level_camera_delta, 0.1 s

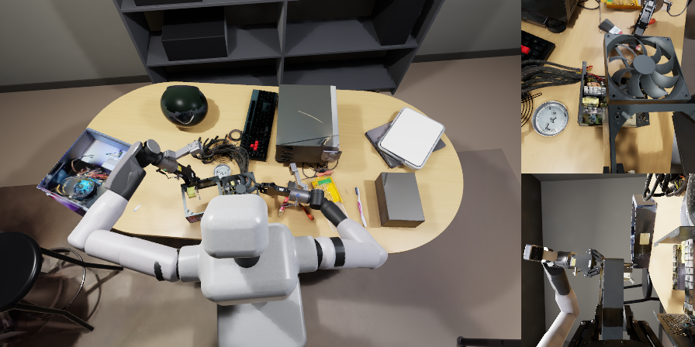R -39 1166 532, -98 -11 17, -11 99 -3, 25. L -288 1124 545, 50 86 0, 24 -14 -96, 9. Camera 1332, -2 89 45, 100 2 0

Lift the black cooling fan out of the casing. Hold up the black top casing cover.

R486503496500499501475 L500500500500500500491
